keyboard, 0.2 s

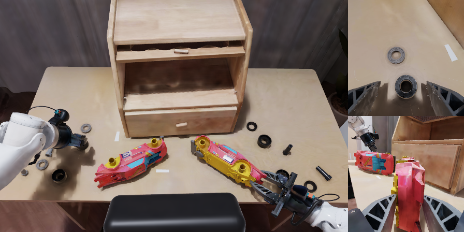R 261 789 327, -83 8 56, 55 -6 83, 32. L -327 787 473, 17 85 49, 94 0 -33, 62. Camera 853, 1 81 58, 100 -1 0

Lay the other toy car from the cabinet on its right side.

R> d3 f5 w3 k2 q1 j2 x32
